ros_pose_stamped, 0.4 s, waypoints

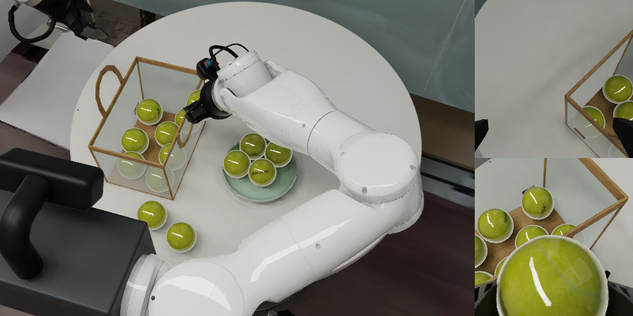R 483 -37 232, 33 48 -81, 82 -57 0, 64. L 582 239 307, 42 -42 -81, -71 -70 0, 87. Camera -200 -302 1165, 52 14 -84, 27 -96 1
right_pose: {position: {x: 0.4829, y: -0.0369, z: 0.2324}, orientation: {x: -0.843, y: -0.441, z: -0.271, w: 0.144}}
right_gripper: {position: 0.0642}
left_pose: {position: {x: 0.5819, y: 0.2394, z: 0.3074}, orientation: {x: 0.877, y: -0.367, z: 0.286, w: 0.117}}
left_gripper: {position: 0.0869}

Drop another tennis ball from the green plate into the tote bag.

right_pose: {position: {x: 0.4820, y: 0.0224, z: 0.2379}, orientation: {x: -0.845, y: -0.438, z: -0.272, w: 0.143}}
right_gripper: {position: 0.0233}
left_pose: {position: {x: 0.5819, y: 0.2395, z: 0.3073}, orientation: {x: 0.877, y: -0.367, z: 0.286, w: 0.118}}
left_gripper: {position: 0.0881}
